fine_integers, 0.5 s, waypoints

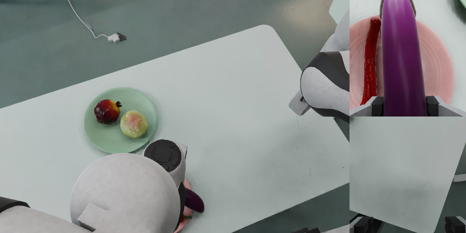R 320 -381 270, 0 0 -100, 34 -94 0, 76. L 282 0 66, 1 0 -100, 81 -58 1, 39. Camera 90 50 921, 40 -15 -90, -35 -93 0
31950,-38106,27003,30938,5398,-52,7623,28164,-7,6646,27905,14289,72,3859

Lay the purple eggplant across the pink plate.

31956,-38089,27001,30938,5398,-52,7800,28790,-280,4724,28093,14076,-36,5680
